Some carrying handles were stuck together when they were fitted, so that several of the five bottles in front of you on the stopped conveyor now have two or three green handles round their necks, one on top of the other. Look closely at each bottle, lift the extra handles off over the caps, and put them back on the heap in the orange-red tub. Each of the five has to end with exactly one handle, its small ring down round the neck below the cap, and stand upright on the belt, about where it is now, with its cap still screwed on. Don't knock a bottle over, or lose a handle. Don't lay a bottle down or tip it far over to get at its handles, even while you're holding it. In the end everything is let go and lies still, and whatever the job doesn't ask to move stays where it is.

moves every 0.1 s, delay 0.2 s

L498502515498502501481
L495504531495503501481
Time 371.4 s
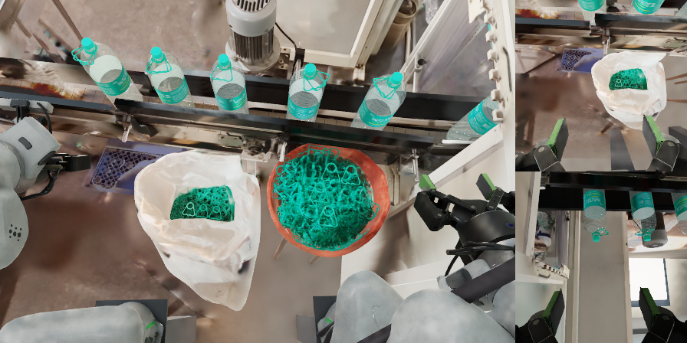C569 R582641299501556583400502499087e509677182 L402678321498589545600503499088e420631174

L491506558491506502482
L487508581487509502500
L485510599484511502500
L484513609482512502500
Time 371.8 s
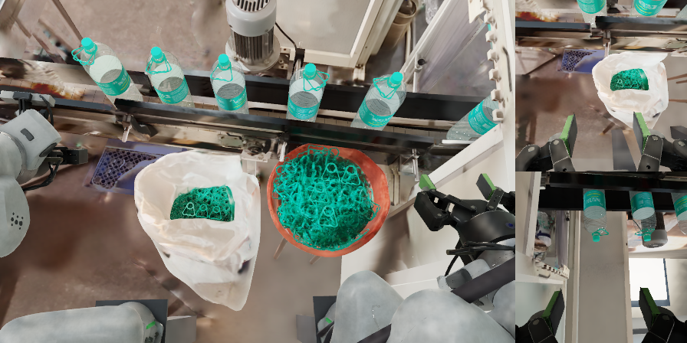C569 R582641299501556583400502499087e509677182 L401679329498590543600505496069e419623185

L483515613482513502500
L483514612482513502500
L484512608482512501500
L485508604483512500500
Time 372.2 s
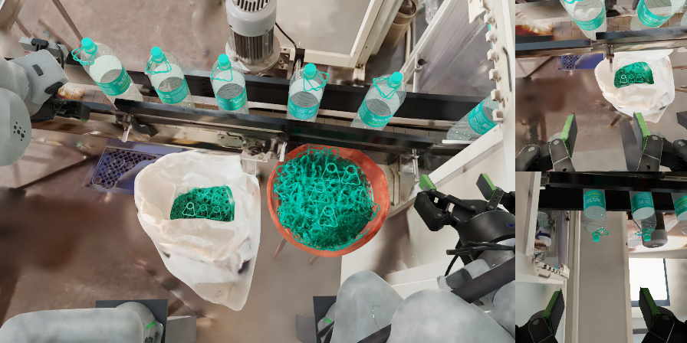C569 R582641299501556583400502499087e509677182 L397682353499595530599506485069e415609215

L487504594485511499500
L489503585487510498500
L492501568489509498500
L494499554492507498500
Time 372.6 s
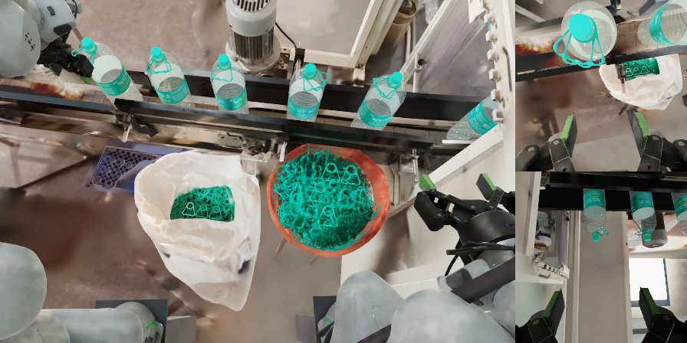C569 R582641299501556583400502499087e509677182 L392687384499599514596504473069e413609255

L497496535495505498500
L498494520497503498500
L499493509498502498500
L500493503499502498500
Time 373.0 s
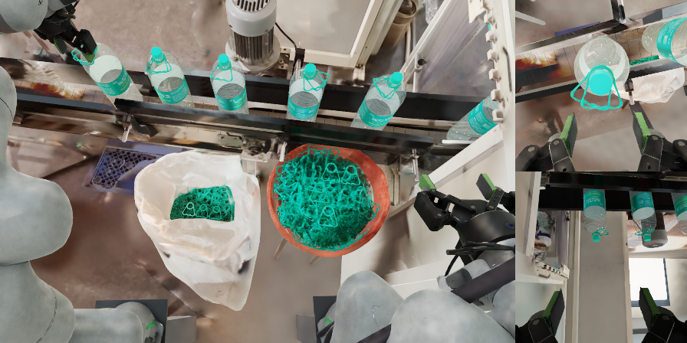C569 R582641299501556583400502499087e509677182 L391689397499600507595503468069e413616272

L500494501499501497500
L500495501499501497500
L500497501
L500499502
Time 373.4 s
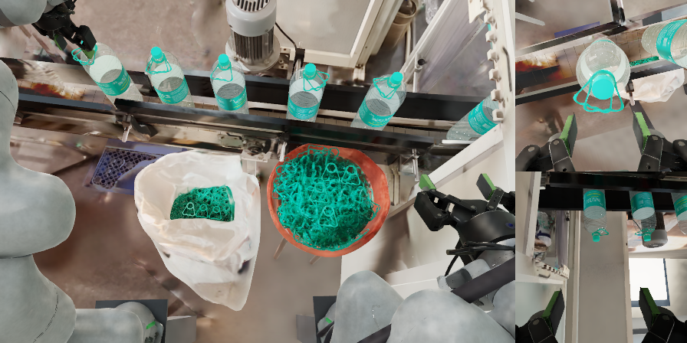C569 R582641299501556583400502499087e509677182 L391687397500600507594502467069e413617274

L500501503
L501502502
L500502502
hold
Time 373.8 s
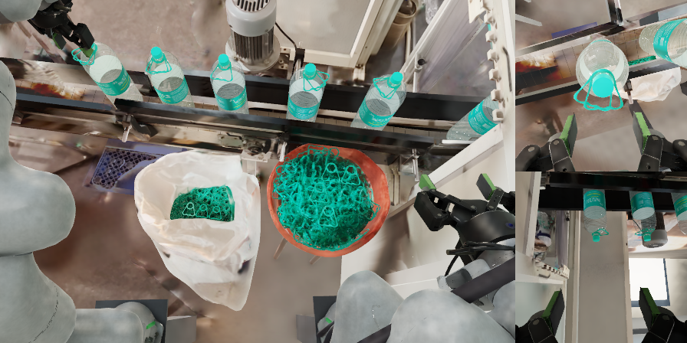C569 R582641299501556583400502499087e509677182 L391687397502600506594500467069e412617275

hold
hold
L500498499
L500499498
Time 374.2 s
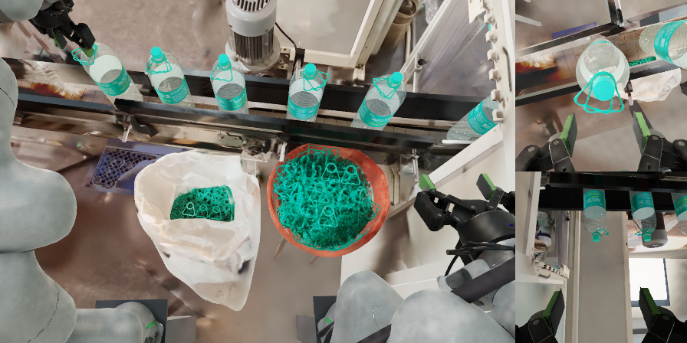C569 R582641299501556583400502499087e509677182 L391687398502600506594500467069e412617276

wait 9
L500508498
L500515497500501500500
L499521497
L499520499
L499517501
L499514503
L500512504
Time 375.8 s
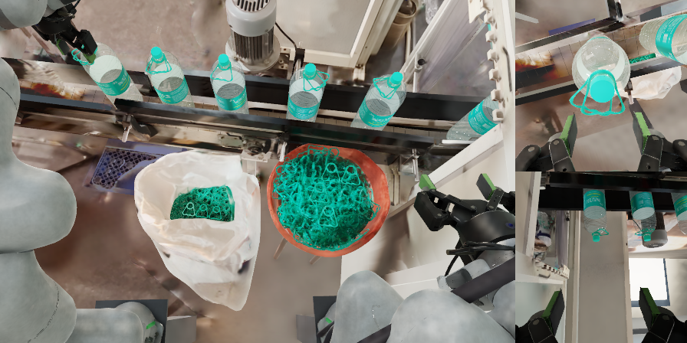C569 R582641299501556583400502499087e509677182 L391692396502600504594499466069e412617276

L500512504
L500512505
L500513505
L501511505
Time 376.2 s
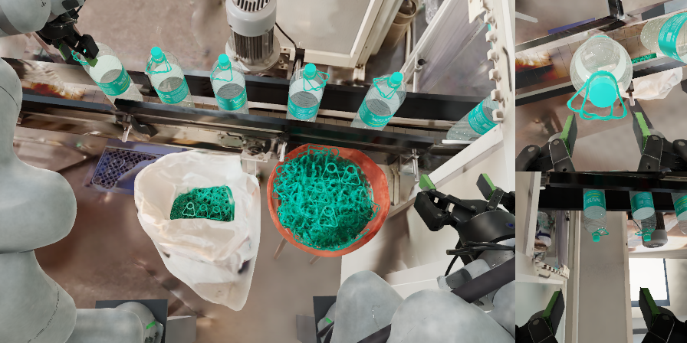C569 R582641299501556583400502499087e509677182 L391695396502600504594499466069e412617276

L501508505
L501505506
L501504506
L501503506
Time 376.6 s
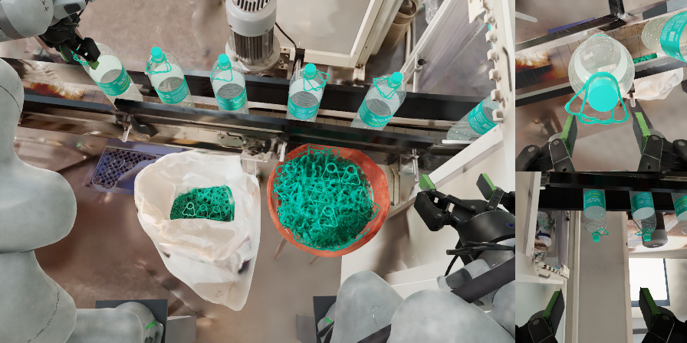C569 R582641299501556583400502499087e509677182 L391697396502600504594499466069e412617276

L501503505
L501503503
L501502502
hold
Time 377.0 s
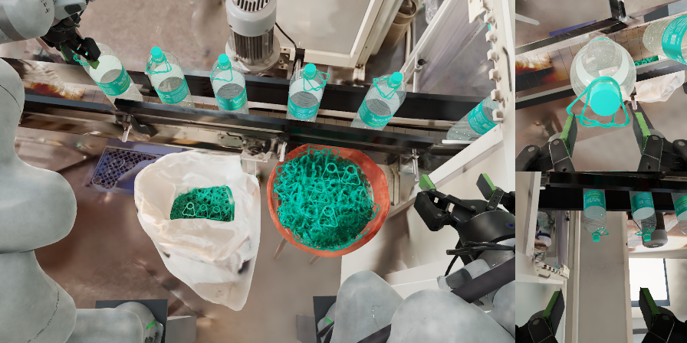C569 R582641299501556583400502499087e509677182 L391698397502600506594500466069e412617276

hold
hold
hold
L500500500500501500474
L500500500500501500474
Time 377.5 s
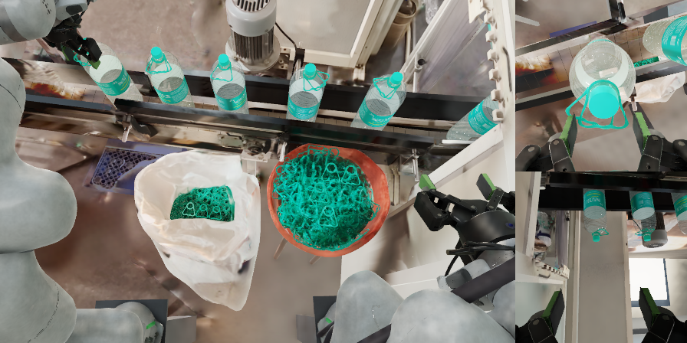C569 R582641299501556583400502499087e509677182 L391698397502600506594500466069e412617276

L500500500500500500475
L500500500500500500487
L500500500500500500486
L500500500500500500486
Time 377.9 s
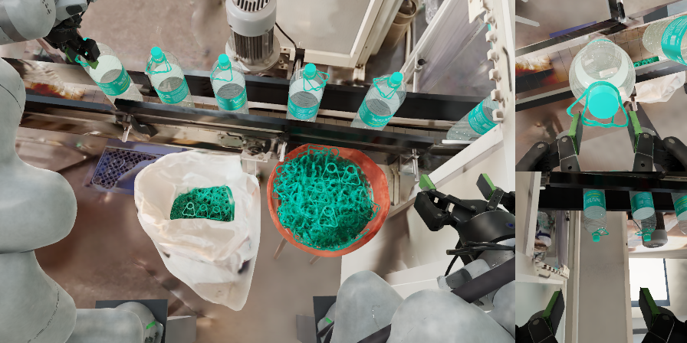C569 R582641299501556583400502499087e509677182 L391698397502600506594500465056e412617276

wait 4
L500496501
L501493502
L501487501
L500481501
L499475499
L499469497
L500464497
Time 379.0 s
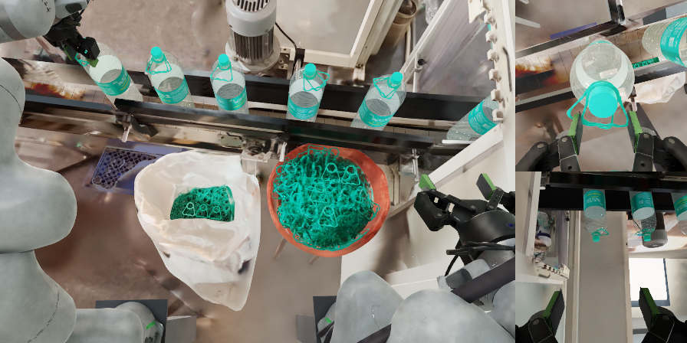C569 R582641299501556583400502499087e509677182 L391696398502600507594501465056e412617276

L501461497
L501468496
L501478496
L500488494
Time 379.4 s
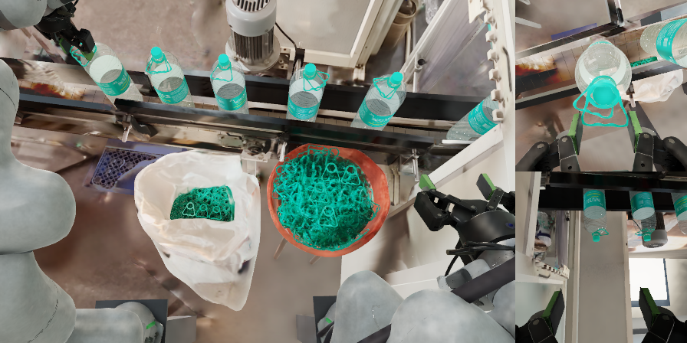C569 R582641299501556583400502499087e509677182 L391688398502600508594501465056e412617275

L500494494
L500495494
L500494495
L499495497
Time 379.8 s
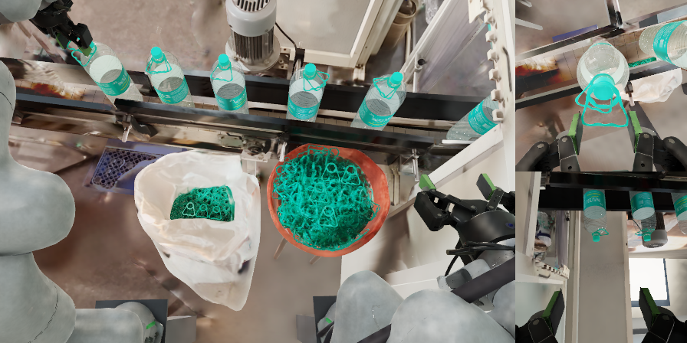C569 R582641299501556583400502499087e509677182 L391686398502600507594500465056e412617275

L499497498
L499499499
hold
hold
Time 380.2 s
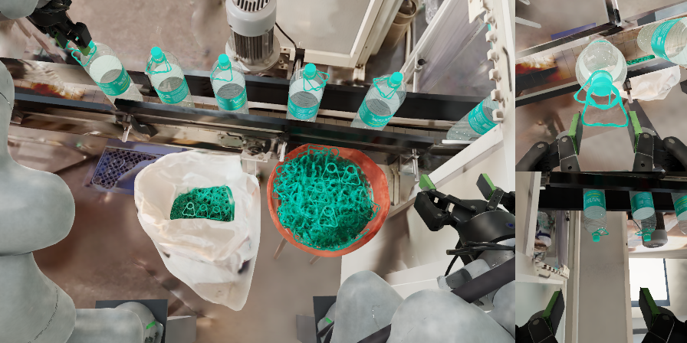C569 R582641299501556583400502499087e509677182 L391685397502600506594500465056e412617274

L511499488
L523499477500499501490
L544500460499498501490
L560502446499497502490
L571506439500497503490
L575510437501498503490
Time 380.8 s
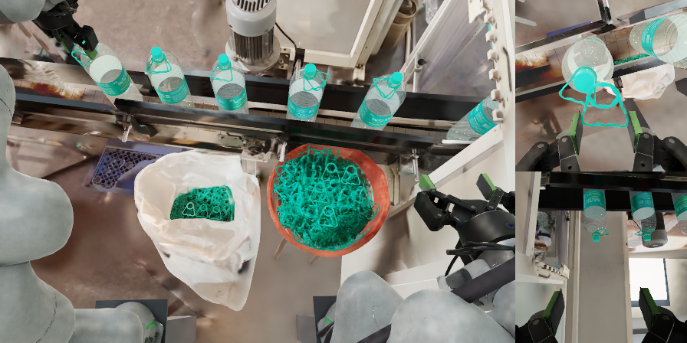C569 R582641299501556583400502499087e509677182 L399684392504600505594498466056e413614270

L575516440502498502490
L573521444502498502490
L572526450502497502490
L572529455502497503490
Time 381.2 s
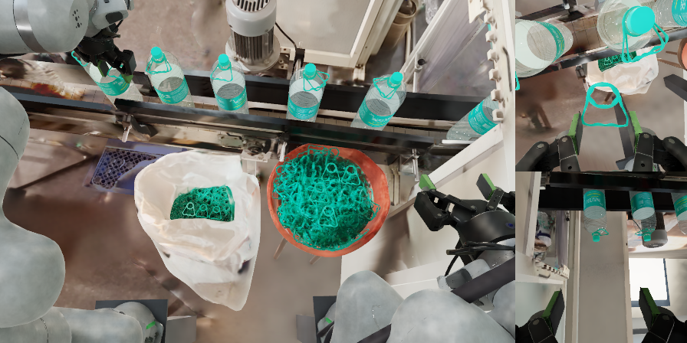C569 R582641299501556583400502499087e509677182 L426686373503600502595497468056e417608253

L573532461502497503490
L574533464503498503490
L574534468503498502490
L574534469503498502490
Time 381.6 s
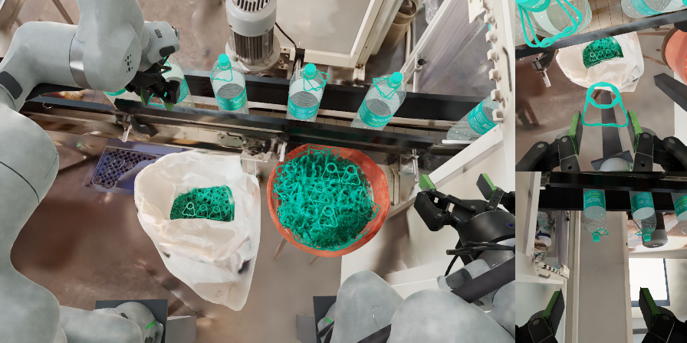C569 R582641299501556583400502499087e509677182 L450694359502600501596498471056e420606245

L575533471502497501490
L576534473502497501490
L577535476502497501490
L579539479502497500490
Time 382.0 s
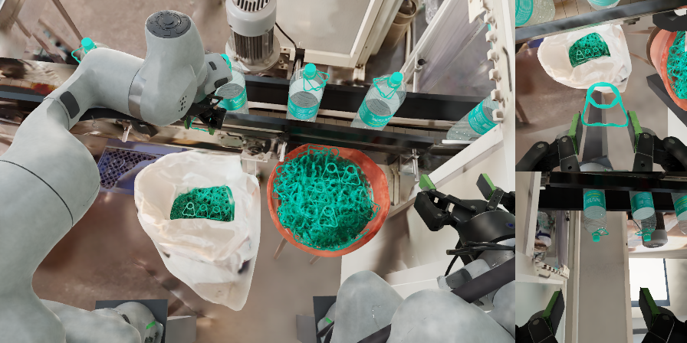C569 R582641299501556583400502499087e509677182 L474702348501600501596500473056e423606244

L580542482
L580544483501498500490
L580546483500498501490
L582546484
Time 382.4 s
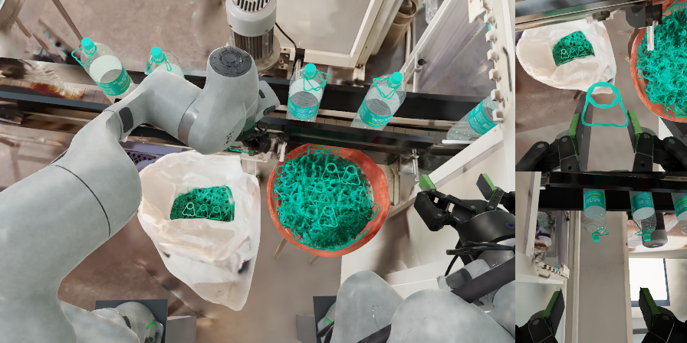C569 R582641299501556583400502499087e509677182 L495711339501600501597499475056e427607246

L582549485500498500490
L581553486500497500490
L574563487
L569571488500497500490
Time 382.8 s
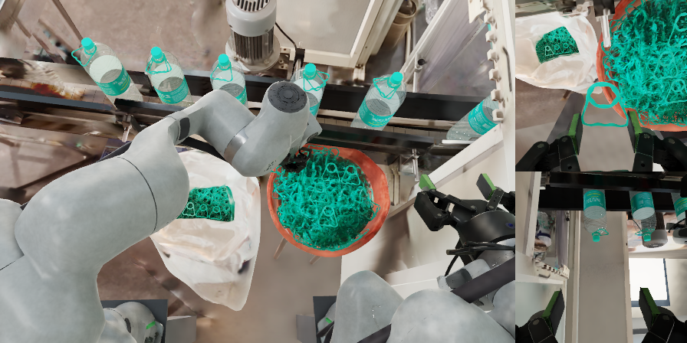C569 R582641299501556583400502499087e509677182 L520724329500600500598500478056e437612257

L554575492
L542576495
L527566501
L517555504501498499490
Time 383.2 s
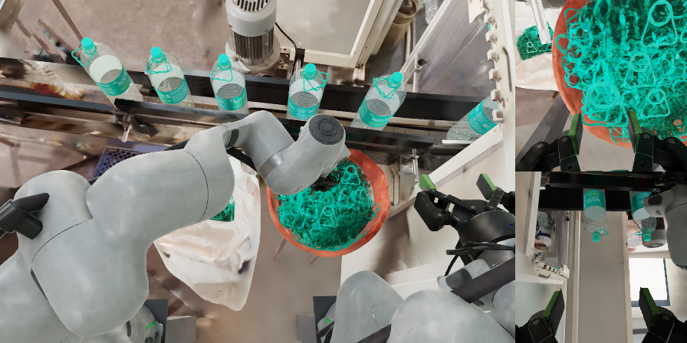C569 R582641299501556583400502499087e509677182 L536744323499600499598501480056e447620268

L510539506
L508526506
L507515506503500500490
L507508505503500500490
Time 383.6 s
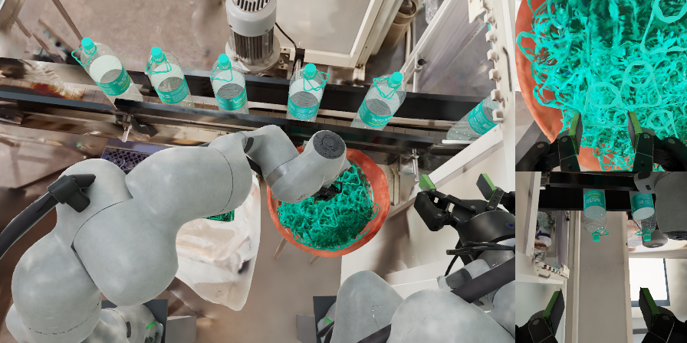C569 R582641299501556583400502499087e509677182 L538757322499600497598500482056e453626274

L507506504503500499490
L507506503503500500490
L506507503503500500490
L506507503503500500490
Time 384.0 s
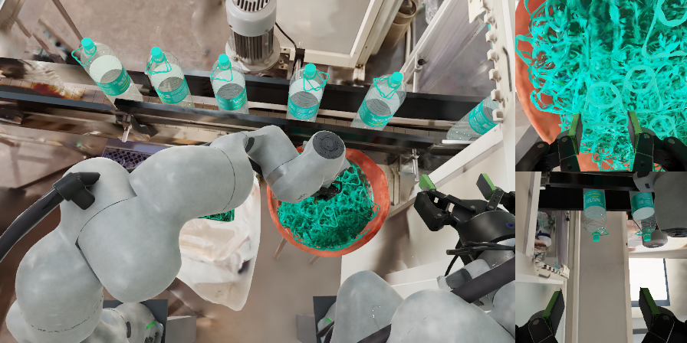C569 R582641299501556583400502499087e509677182 L539758323500600497598500482056e454627274

L506507502
L504506501
L502505501
L501502502
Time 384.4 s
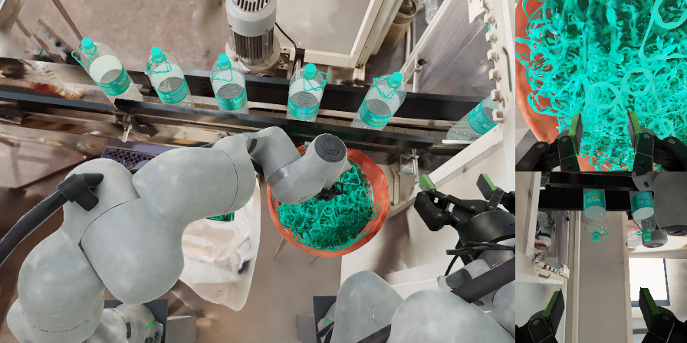C569 R582641299501556583400502499087e509677182 L540759323499600500598501482056e454628274

hold
hold
hold
hold
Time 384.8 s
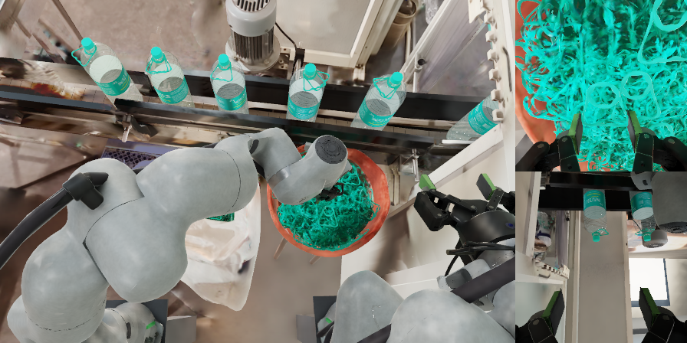C569 R582641299501556583400502499087e509677182 L540760324500600500598500482056e455628275

L499499499
L499499499
L499499499
L499499499
L499499499
L499499499
L499499499
L499499499
L499499499
L499499499
L499499499
L499497499500500500514
L499495499500500500512
L498481500500500500512
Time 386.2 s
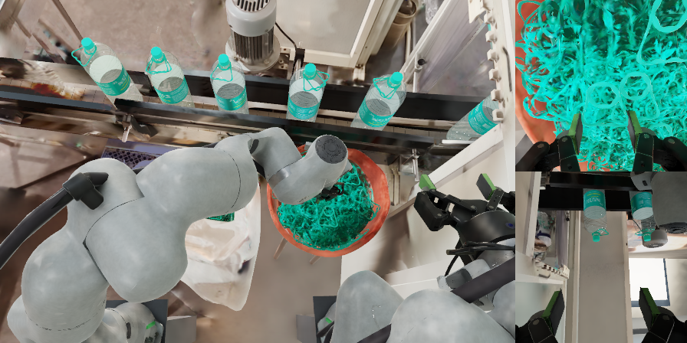C569 R582641299501556583400502499087e509677182 L540760324500600500598500482056e455628275

L496468502
L489446506500499500500
L481430510500498500500
L466421516500497500500
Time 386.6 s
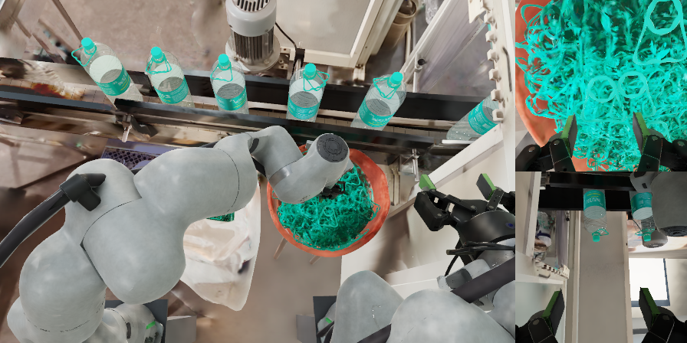C569 R582641299501556583400502499087e509677182 L541755325500600501598501482068e453626273

L454419520
L440427523499498498500
L432436524498498498500
L425445523498498498500
